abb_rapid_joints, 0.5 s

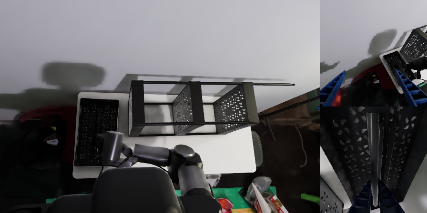R joints -43 -15 70 -92 160 -76 -5, 303 78 71, 28 19 -94, 3 98 21, 12. L joints 44 58 90 -121 -56 -80 -66, 243 420 545, 77 -30 -56, -37 -93 -2, 101. Camera 147 1 1196, 26 -18 -95, -3 -98 18
T_ROB_R: MoveAbsJ [-42.6,-14.9,69.5,-92.5,160.2,-75.8,-4.7], vmax, fine, tool0;
T_ROB_R: g_MoveTo 11.7;
T_ROB_L: MoveAbsJ [44.1,57.6,90.2,-121.4,-56.1,-80.3,-66.1], vmax, fine, tool0;
T_ROB_L: g_MoveTo 101.0;

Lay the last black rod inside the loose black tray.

T_ROB_R: MoveAbsJ [-43.6,-13.4,74.8,-82.4,160.3,-66.2,-2.4], vmax, fine, tool0;
T_ROB_R: g_MoveTo 0.0;
